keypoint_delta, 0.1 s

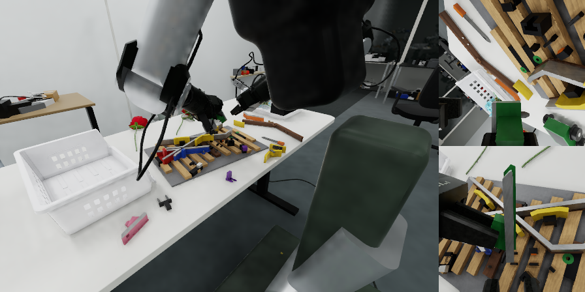R 64 281 802, -74 65 15, 45 32 83, 22. L -9 291 806, 60 58 55, -76 63 17, 20. Camera 447, 0 48 88, 100 0 0

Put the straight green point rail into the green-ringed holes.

R497503500499499496502501504 L500500500511490500493502504
